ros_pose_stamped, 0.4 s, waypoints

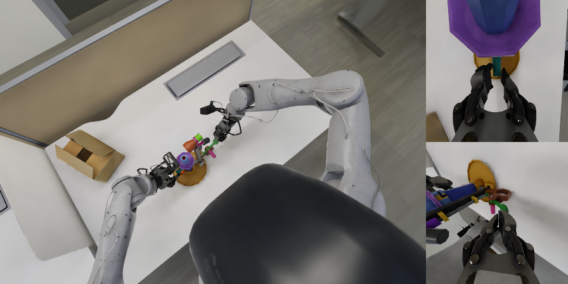R 411 -174 124, -5 58 -82, 9 -81 -58, 0. L 395 57 113, 0 -66 -75, -100 -2 1, 16. Camera 189 17 1007, 24 -18 -95, -61 -79 0
right_pose: {position: {x: 0.4109, y: -0.1736, z: 0.1244}, orientation: {x: -0.952, y: -0.050, z: 0.013, w: 0.303}}
right_gripper: {position: 0.0000}
left_pose: {position: {x: 0.3950, y: 0.0573, z: 0.1126}, orientation: {x: 0.669, y: -0.655, z: 0.247, w: 0.248}}
left_gripper: {position: 0.0157}

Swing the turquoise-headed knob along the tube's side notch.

right_pose: {position: {x: 0.4111, y: -0.1738, z: 0.1246}, orientation: {x: -0.952, y: -0.050, z: 0.012, w: 0.303}}
left_pose: {position: {x: 0.3948, y: 0.0573, z: 0.1126}, orientation: {x: 0.669, y: -0.655, z: 0.247, w: 0.249}}
left_gripper: {position: 0.0286}
